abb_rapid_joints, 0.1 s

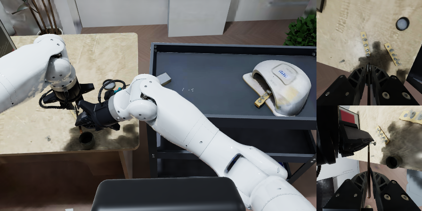R joints -45 -86 34 -74 134 32 -46, 428 236 141, 7 80 -60, -7 -59 -80, 4. L joints 6 -44 8 -76 -161 36 68, 503 265 111, 10 3 -99, 36 -93 0, 8. Camera 4 12 832, 58 -2 -82, -2 -100 1
T_ROB_R: MoveAbsJ [-45.3,-85.8,33.8,-74.4,133.7,31.9,-46.2], vmax, fine, tool0;
T_ROB_R: g_MoveTo 4.0;
T_ROB_L: MoveAbsJ [5.7,-43.8,8.4,-76.2,-160.8,35.8,68.3], vmax, fine, tool0;
T_ROB_L: g_MoveTo 7.6;

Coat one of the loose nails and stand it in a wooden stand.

T_ROB_R: MoveAbsJ [-46.0,-85.2,33.8,-76.0,133.6,31.3,-46.6], vmax, fine, tool0;
T_ROB_R: g_MoveTo 0.0;
T_ROB_L: g_MoveTo 1.3;
